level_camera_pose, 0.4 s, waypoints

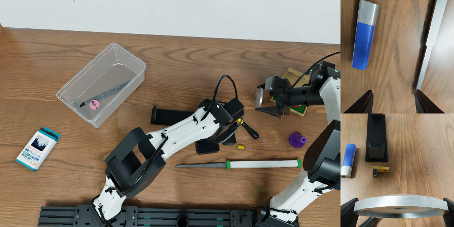R 310 755 392, -76 60 24, 18 -17 97, 76. L 120 830 256, -1 100 1, 13 1 -99, 40. Camera 933, 1 91 41, 100 -2 0
R577689348424560524518483597076 L530708314499600501513501401040

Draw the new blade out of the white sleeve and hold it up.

R577689348423560524518483597062 L546707307502600501507501400040
